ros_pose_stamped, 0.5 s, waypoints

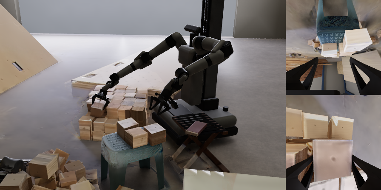R 633 -234 220, 42 20 -89, 85 -43 30, 86. L 428 404 417, 63 12 -77, -13 99 5, 89. Camera 972 1779 1050, -31 -89 -34, -95 33 0
right_pose: {position: {x: 0.6326, y: -0.2336, z: 0.2197}, orientation: {x: 0.813, y: 0.531, z: 0.236, w: 0.033}}
right_gripper: {position: 0.0862}
left_pose: {position: {x: 0.4277, y: 0.4042, z: 0.4175}, orientation: {x: -0.053, y: 0.939, z: 0.043, w: 0.338}}
left_gripper: {position: 0.0887}

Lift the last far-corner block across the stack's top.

right_pose: {position: {x: 0.6401, y: -0.2250, z: 0.2586}, orientation: {x: 0.803, y: 0.538, z: 0.253, w: 0.046}}
right_gripper: {position: 0.0456}
left_pose: {position: {x: 0.4532, y: 0.2521, z: 0.4111}, orientation: {x: 0.013, y: 0.946, z: 0.003, w: 0.323}}
left_gripper: {position: 0.0898}
